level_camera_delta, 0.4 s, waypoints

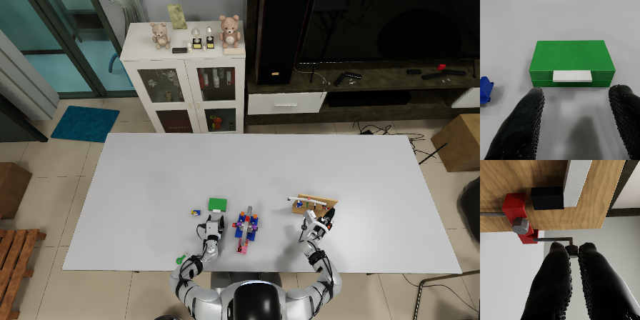R 408 1041 331, 62 4 78, 8 -100 -2, 9. L -111 1134 332, 6 26 96, 100 0 -6, 47. Camera 1169, 0 87 49, 100 0 0

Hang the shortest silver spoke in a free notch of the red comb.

R506496511506500491491 L500500500500500500501
